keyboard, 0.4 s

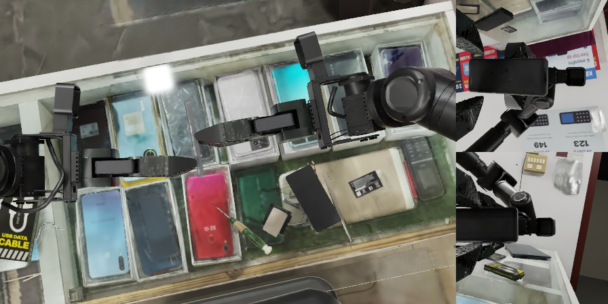R -44 869 223, -98 0 -20, -4 98 17, 47. L -48 876 185, 100 3 3, 4 -98 -17, 58. Camera 1054, 0 97 23, 100 0 0

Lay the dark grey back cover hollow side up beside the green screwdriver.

R> d26 f17 s18 i4 q2 l10 x11 L> a55 r2 s3
